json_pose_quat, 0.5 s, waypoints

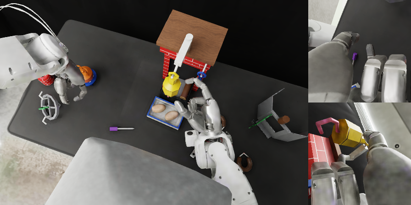R 428 -26 303, 14 93 33, -99 15 1, 59, tips -54 -64 199, -52 -132 198, -22 -77 96, -3 -81 91, 17 -87 82. L 358 348 133, -64 17 -75, 69 -29 -66, 24, tips -41 86 193, -39 116 193, -17 82 97, 2 84 90, 22 86 82. Camera 197 -12 875, 30 9 -95, 28 -96 0
{"right": {"position": [0.428, -0.026, 0.303], "rotation": [0.617, -0.374, 0.439, 0.536], "gripper": 0.059, "thumb": [-0.054, -0.064, 0.199], "index": [-0.052, -0.132, 0.198], "middle": [-0.022, -0.077, 0.096], "ring": [-0.003, -0.081, 0.091], "little": [0.017, -0.087, 0.082]}, "left": {"position": [0.358, 0.348, 0.133], "rotation": [0.269, -0.768, -0.532, 0.232], "gripper": 0.024, "thumb": [-0.041, 0.086, 0.193], "index": [-0.039, 0.116, 0.193], "middle": [-0.017, 0.082, 0.097], "ring": [0.002, 0.084, 0.090], "little": [0.022, 0.086, 0.082]}}

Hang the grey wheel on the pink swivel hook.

{"right": {"position": [0.428, -0.025, 0.304], "rotation": [0.617, -0.374, 0.440, 0.535], "gripper": 0.061, "thumb": [-0.053, -0.064, 0.199], "index": [-0.051, -0.132, 0.198], "middle": [-0.022, -0.078, 0.096]}, "left": {"position": [0.318, 0.389, 0.071], "rotation": [0.424, -0.829, -0.362, 0.034], "gripper": 0.027, "thumb": [-0.041, 0.087, 0.193], "index": [-0.039, 0.116, 0.192]}}
